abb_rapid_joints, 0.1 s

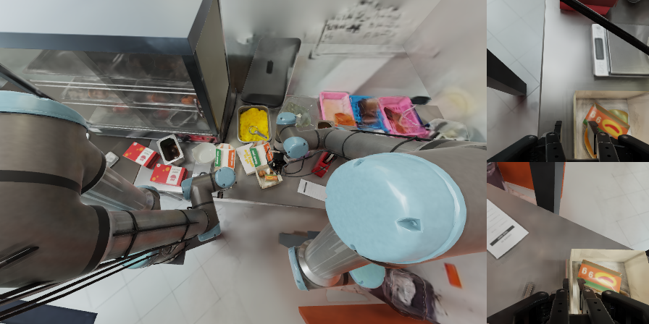R joints 99 -70 119 -116 -89 -14, 363 -150 94, -39 -4 -92, -36 93 11, 13. L joints 22 -77 147 -150 -78 24, 281 157 45, 13 23 -96, 99 -6 12, 36. Camera 80 -1 866, 39 5 -92, 5 -100 -3
T_ROB_R: MoveAbsJ [99.3,-70.0,119.0,-116.1,-88.7,-13.6], vmax, fine, tool0;
T_ROB_R: g_MoveTo 13.2;
T_ROB_L: MoveAbsJ [22.3,-77.1,146.8,-149.9,-78.3,23.9], vmax, fine, tool0;
T_ROB_L: g_MoveTo 36.4;

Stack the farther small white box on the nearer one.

T_ROB_R: MoveAbsJ [97.6,-70.1,112.4,-105.7,-88.4,-11.5], vmax, fine, tool0;
T_ROB_R: g_MoveTo 26.3;
T_ROB_L: MoveAbsJ [22.3,-75.5,146.9,-151.2,-78.1,23.9], vmax, fine, tool0;
T_ROB_L: g_MoveTo 0.0;
